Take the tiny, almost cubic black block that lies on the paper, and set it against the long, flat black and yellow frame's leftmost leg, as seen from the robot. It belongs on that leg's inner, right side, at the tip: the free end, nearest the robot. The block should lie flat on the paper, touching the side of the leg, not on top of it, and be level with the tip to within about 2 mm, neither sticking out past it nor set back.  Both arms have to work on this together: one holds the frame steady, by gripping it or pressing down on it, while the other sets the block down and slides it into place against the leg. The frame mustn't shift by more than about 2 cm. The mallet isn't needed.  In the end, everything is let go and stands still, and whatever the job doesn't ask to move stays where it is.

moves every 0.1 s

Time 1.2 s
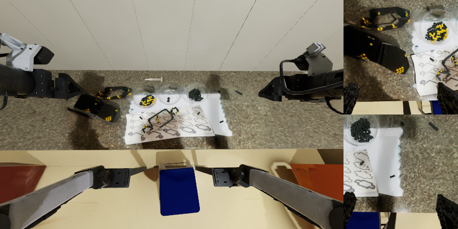C564 R592567306499589546600502498094 L415564306501587549600500498094

L503502500500502500494
L506503500499504501494
L513508499498509501490
L521511498498515502493
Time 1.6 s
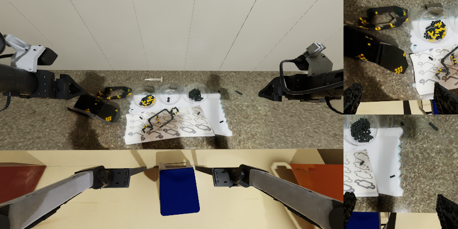C564 R592567306499589546600502498094 L417565306502587549600500496086

L531517497497520503491
L538517496498524504494
L544518496500525504490
L546517496501525504493
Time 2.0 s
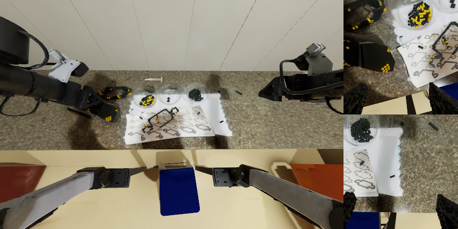C564 R592567306499589546600502498094 L430574304511591539595501470073

L546518496501525504490
L545519498501524504494
L544520498501523504491
L544522499501523504493
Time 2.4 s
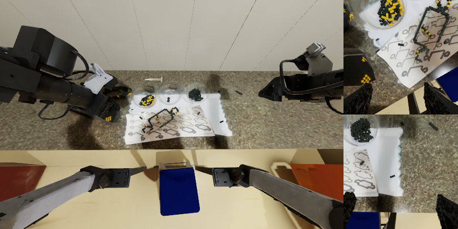C564 R592567306499589546600502498094 L447581301519593532584501446061

L544524500501523504490
L544527502500523504493
L544529503499523504491
L545529503499524504494
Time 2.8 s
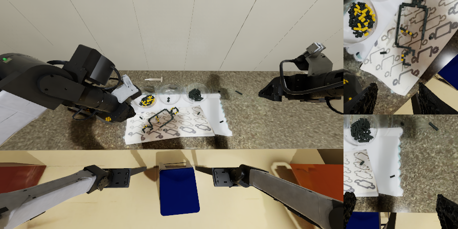C564 R592567306499589546600502498094 L461590300523594524568502426049

L545530502499524504490
L545531501499524504493
L544533500499525504490
L544534499498525503493
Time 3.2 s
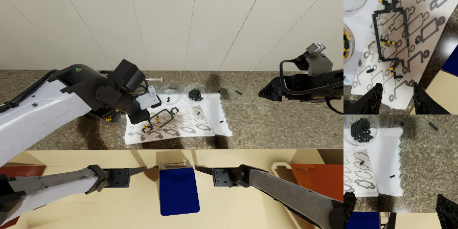C564 R592567306499589546600502498094 L476600299523596515547502412037

L542537499498525503490
L542538498497526502494
L539541497497524501491
L538542496497522500494
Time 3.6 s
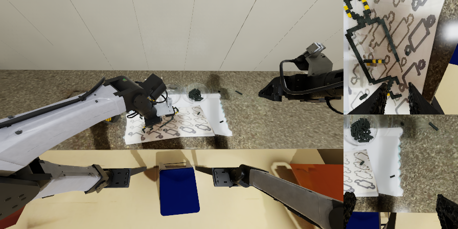C564 R592567306499589546600502498094 L487613299521598506525501403026

L530542497498517499500
L522544496498512498500
L513542496498507498500
L509538497499505498500
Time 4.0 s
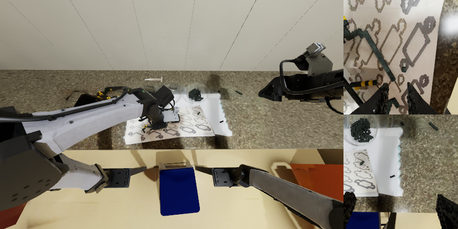C564 R592567306499589546600502498094 L492627298520598503516500401024

L508531498499504497500
L507526498499503497500
L506519498499503497500
L505515497499503498500
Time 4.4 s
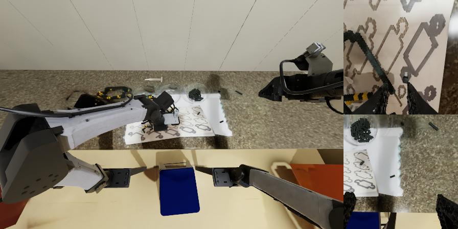C564 R592567306499589546600502498094 L493633298521598504515501401024

L504510496498503498500
L503508495498502499500
L502507494497502500500
L501507493496502500500
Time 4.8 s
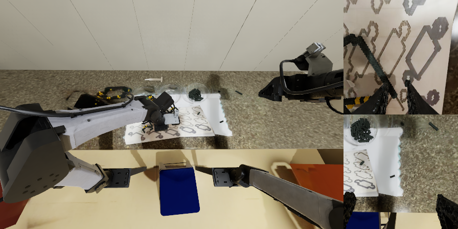C564 R592567306499589546600502498094 L494634299523597505515502401024

L501507493496502500500
L501507493496502500500
L501505494497502500500
L500503495
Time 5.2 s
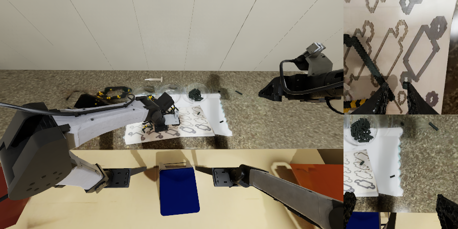C564 R592567306499589546600502498094 L494635298523597503514500401024

L500501496
L499501497
hold
hold
